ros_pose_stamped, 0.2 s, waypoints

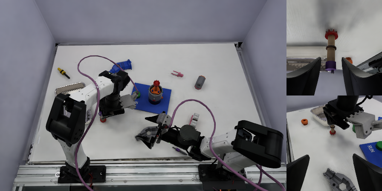R 161 37 142, 42 91 0, 91 -42 1, 85. L 258 225 76, -5 17 -98, -96 -29 0, 41. Camera -155 47 969, 50 -1 -87, -1 -100 1
right_pose: {position: {x: 0.1611, y: 0.0366, z: 0.1422}, orientation: {x: -0.596, y: -0.383, z: -0.597, w: 0.377}}
right_gripper: {position: 0.0854}
left_pose: {position: {x: 0.2581, y: 0.2248, z: 0.0763}, orientation: {x: -0.801, y: 0.592, z: 0.071, w: 0.053}}
left_gripper: {position: 0.0408}

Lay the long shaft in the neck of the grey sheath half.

right_pose: {position: {x: 0.1611, y: 0.0366, z: 0.1420}, orientation: {x: -0.596, y: -0.383, z: -0.597, w: 0.377}}
right_gripper: {position: 0.0862}
left_pose: {position: {x: 0.2588, y: 0.2249, z: 0.0843}, orientation: {x: -0.802, y: 0.591, z: 0.071, w: 0.052}}
